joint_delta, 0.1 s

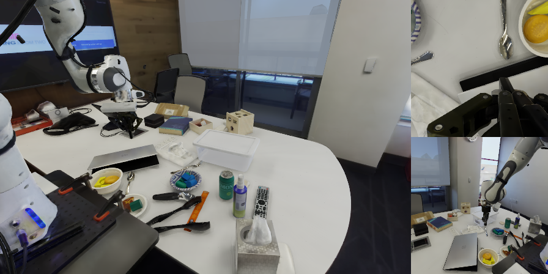R joints 6 15 8 -141 -7 154 -14, 458 113 235, -3 -3 -100, -55 84 -1, 0. Camera -61 -624 649, 75 48 -46, 52 -85 -2

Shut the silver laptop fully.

R507566514534478547455501
